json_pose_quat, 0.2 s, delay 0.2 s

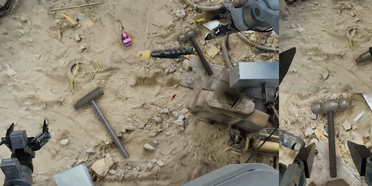R 499 -381 119, 19 38 -90, 5 -92 -38, 50. L 431 332 237, 80 -23 -55, -27 -96 0, 101. Camera 153 61 1332, 20 -8 -98, -39 -92 0
{"right": {"position": [0.499, -0.381, 0.119], "rotation": [0.195, -0.976, -0.008, -0.099], "gripper": 0.050}, "left": {"position": [0.431, 0.332, 0.237], "rotation": [0.064, 0.873, -0.121, 0.468], "gripper": 0.101}}

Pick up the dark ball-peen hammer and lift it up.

{"right": {"position": [0.500, -0.384, 0.112], "rotation": [0.192, -0.977, -0.007, -0.091], "gripper": 0.049}}
